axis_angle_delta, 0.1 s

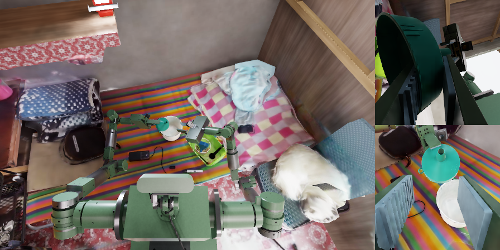R 493 -34 311, 38 79 -48, 91 -42 2, 39. L 556 104 257, -17 -96 21, -19 24 95, 16. Camera -117 -45 1359, 51 -2 -86, 0 -100 2

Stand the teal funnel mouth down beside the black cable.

right position: 1.8 3.9 -0.6; rotation: 0.66 0.03 -0.75 12.7; gripper: 4.0
left gripper: 0.0
